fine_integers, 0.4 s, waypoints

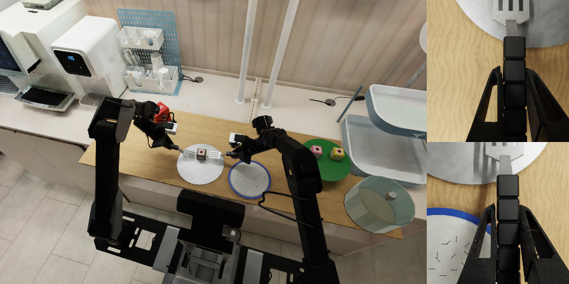R 413 5 105, 2 65 -76, 99 8 9, 16. L 382 278 110, 7 -48 -87, -99 -16 0, 16. Camera -95 -41 904, 56 15 -82, 26 -97 0
41311,469,10541,-17285,-19274,-7323,1603,38241,27768,10951,20989,-17929,5419,1592

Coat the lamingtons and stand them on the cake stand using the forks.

41087,2328,10724,-17359,-19303,-7281,0,38542,26734,10209,20941,-17965,5420,0
